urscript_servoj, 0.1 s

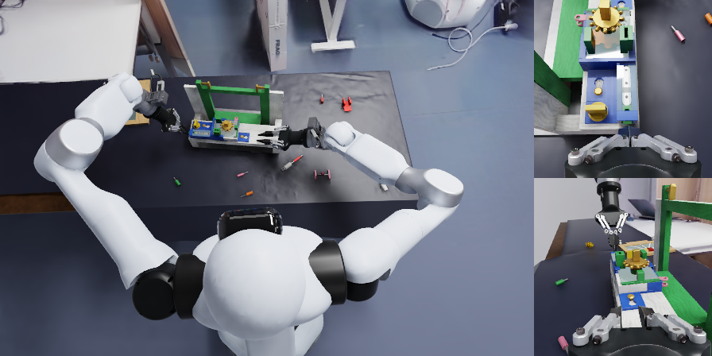R joints -6 36 -50 90 59 2 -38, 509 -31 113, 27 90 -34, 95 -30 -3, 23. L joints 130 58 -55 -61 -66 -18 60, 565 242 94, -8 -41 -91, -98 18 0, 0. Camera -28 -21 1167, 34 -2 -94, -9 -100 -1
servoj([-0.1076, 0.6221, -0.8766, 1.5665, 1.0336, 0.0264, -0.6641]) # right
rq_move(191) # right
servoj([2.2727, 1.0170, -0.9572, -1.0646, -1.1582, -0.3056, 1.0430]) # left
rq_move(255) # left

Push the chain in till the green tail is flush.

rq_move(189) # right
servoj([2.2719, 1.0189, -0.9617, -1.0651, -1.1621, -0.3064, 1.0438]) # left
